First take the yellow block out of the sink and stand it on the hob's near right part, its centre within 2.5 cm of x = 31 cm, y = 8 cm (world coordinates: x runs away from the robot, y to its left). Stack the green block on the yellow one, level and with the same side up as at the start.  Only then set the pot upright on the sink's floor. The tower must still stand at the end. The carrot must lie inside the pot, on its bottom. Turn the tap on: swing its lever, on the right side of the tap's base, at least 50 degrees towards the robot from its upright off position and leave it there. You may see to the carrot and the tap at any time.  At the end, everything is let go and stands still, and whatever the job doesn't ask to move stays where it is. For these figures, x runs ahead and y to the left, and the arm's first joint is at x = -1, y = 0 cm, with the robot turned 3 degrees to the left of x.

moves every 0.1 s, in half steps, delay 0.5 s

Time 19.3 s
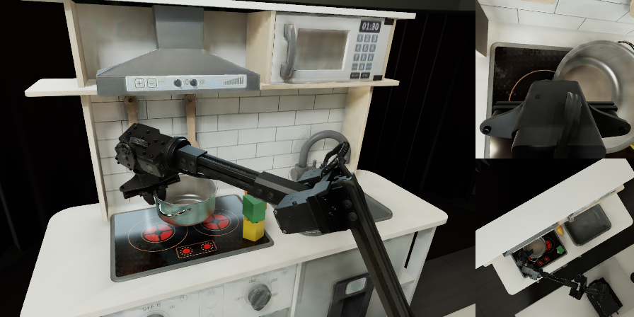C523 R464574374500586551408520466007

R533480504495502495494
R561454524502506498494
R584434539508508499494
R601436560519506505494
R610446575528500509494
R623472566521504505494
R637492554512514500494
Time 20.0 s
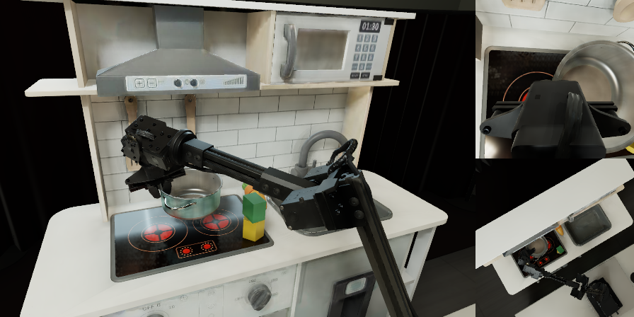C523 R467570375501585552408521468007

R638516537498526500494
R636532526490534504494
R626564523484538501494
R620588526479540495494
R613598530481536493494
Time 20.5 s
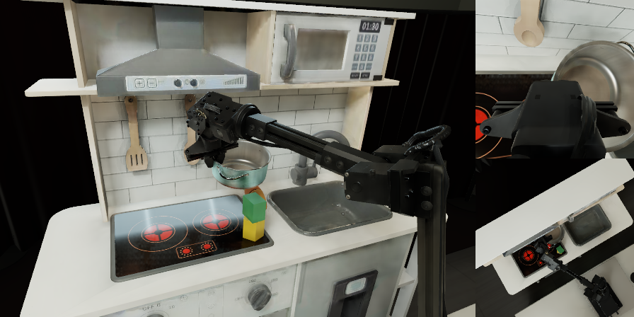C523 R496561390502577563406523475007

R609600532485534492494
R588600528487526496494
R569600523489518498494
R541580513492510499494
R524562508494506499494
